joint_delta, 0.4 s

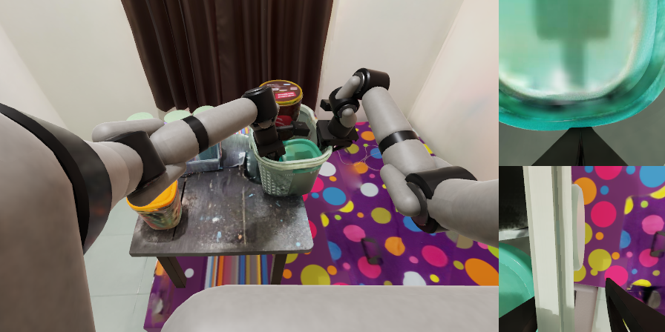R joints -32 3 -2 -74 28 89 9, 612 -160 128, 22 12 -97, 12 -99 -10, 39. L joints -47 12 -52 -77 -13 52 -70, 559 -5 119, -5 -25 -97, -98 -16 10, 0. Torso joints 644. Base. Camera 63 58 619, 70 1 -72, 1 -100 -1

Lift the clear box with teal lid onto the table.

R508537477464632502584503 L490507501483501520491500 B500500500
